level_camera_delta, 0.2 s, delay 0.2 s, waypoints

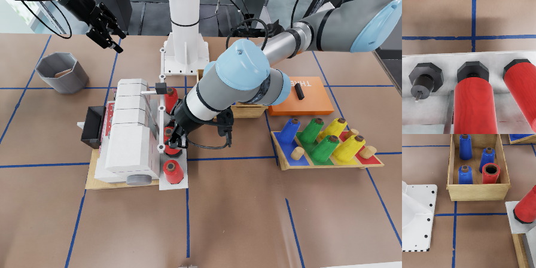R -253 404 523, 50 87 2, 4 0 -100, 70. L -72 454 204, -50 87 -2, 4 0 -100, 49. Camera 705, 4 91 42, 100 -5 0

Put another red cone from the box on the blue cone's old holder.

R500500500500501501500 L500534500500500500460
